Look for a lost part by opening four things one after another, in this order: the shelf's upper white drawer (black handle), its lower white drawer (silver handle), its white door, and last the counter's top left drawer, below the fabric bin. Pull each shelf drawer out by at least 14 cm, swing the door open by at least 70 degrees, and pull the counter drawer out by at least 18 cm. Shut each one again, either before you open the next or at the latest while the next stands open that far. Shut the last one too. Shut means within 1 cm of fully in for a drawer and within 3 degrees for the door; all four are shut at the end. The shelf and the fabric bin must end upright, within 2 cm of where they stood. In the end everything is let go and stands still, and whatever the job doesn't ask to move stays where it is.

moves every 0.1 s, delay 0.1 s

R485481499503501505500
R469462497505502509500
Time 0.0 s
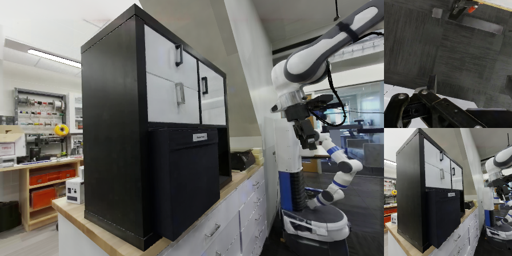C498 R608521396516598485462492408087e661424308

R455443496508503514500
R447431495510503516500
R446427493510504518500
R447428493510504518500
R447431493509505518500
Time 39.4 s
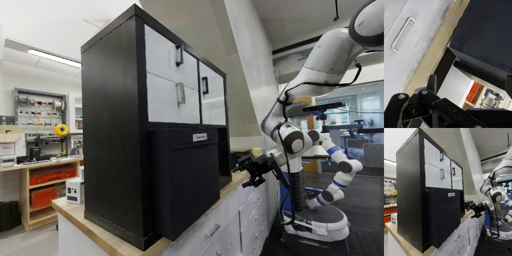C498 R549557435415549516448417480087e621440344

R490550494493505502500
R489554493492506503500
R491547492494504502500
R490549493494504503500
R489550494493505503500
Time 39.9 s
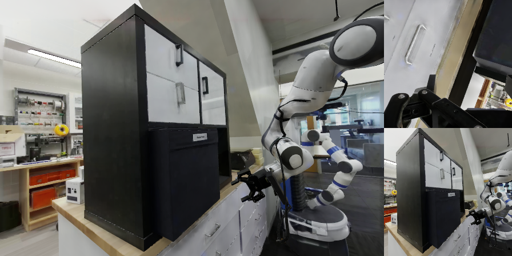C498 R547572436413546519452413491087e615449351

R488555494492506504500
R490547493493505503500
R490550493493505504500
R489551494492506504500
R488552494492507505500
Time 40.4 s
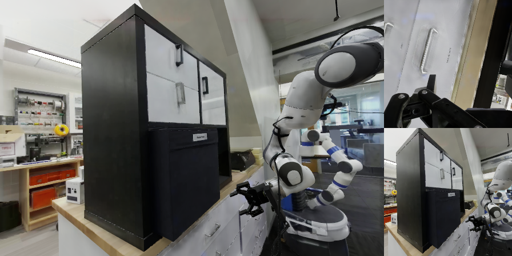C498 R544586437412541523458409502087e610460358

R489547493493506504500
R489543492493506504500
R490538492494505503500
R490533492494504503500
R491529491495503502500
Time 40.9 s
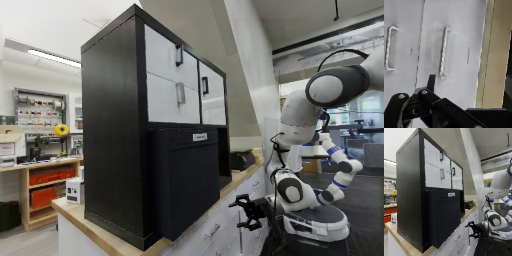C498 R542599439411536528466407512087e607471364

R491525490495503502500
R492523489495503501500
R492521488495502501500
R493520487495502501500
R493520487495501501500
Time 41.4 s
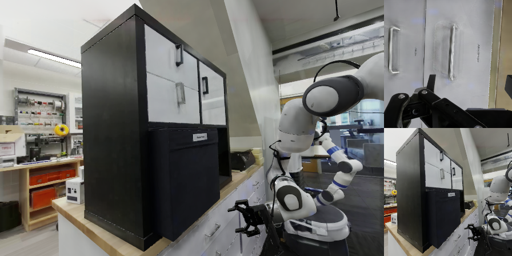C498 R541605441411532532471406515087e606477367

R494520487495501500500
R494517486495501500500
R495514486496500499500
R495512485496500499500
R495510485496500499500
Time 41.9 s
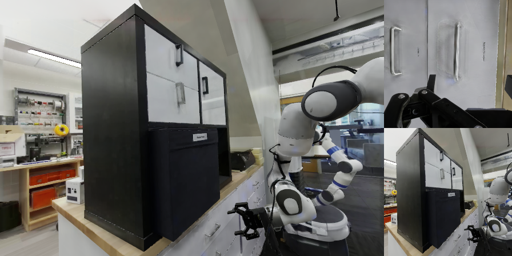C498 R540607441411531533473405517087e606480368

R495510484496500499500
R495510484496499498500
R497509485496500498500
R499507489497500498500
R501505493498500498500
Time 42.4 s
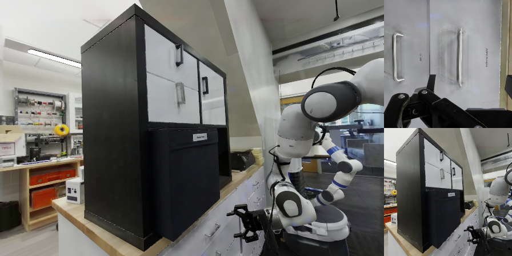C498 R538609439410531532474405519087e606481368

R502502496
R502500498
R501499498
R500498499
R500497499
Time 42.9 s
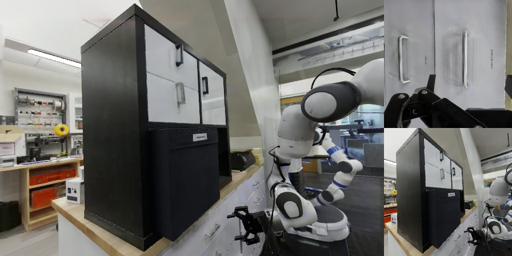C498 R539611438411533532473406520087e606481368

R500497499
R501497500
R501497500
R502497500
R501498500
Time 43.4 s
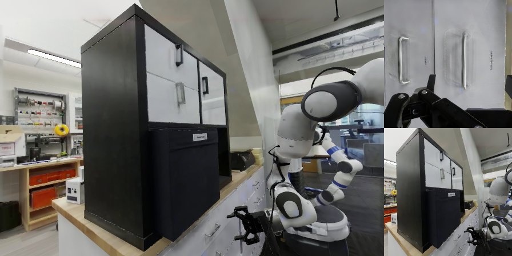C498 R539610437411533532472406520087e605480368

hold
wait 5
R487505505
R473510509
R467512511
R458517514
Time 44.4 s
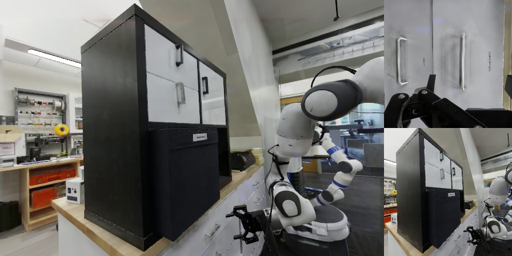C498 R536609438411534531472406520087e604480367

R455523516
R461524516
R468524516
R479520514500501501460
R488516512500501501460
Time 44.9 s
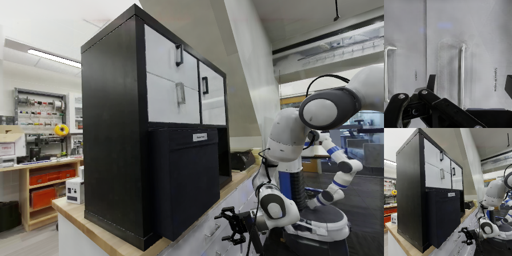C498 R524612440411534530471406520085e600486366

R493512510500501501460
R495510509500501501460
R495509508501501501460
R496508507501501501460
R496508506500501501460
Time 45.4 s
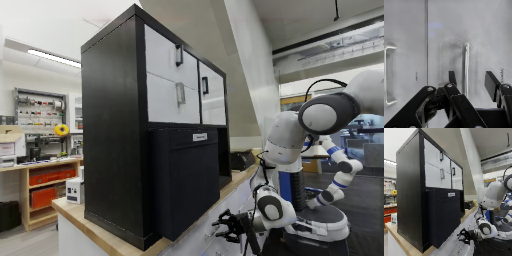C498 R522614442411534531471407520038e600489366

R498506504500501501467
R499503504500501501477
R500500503500501501487
R501499502501500501491
R501499502501500500491
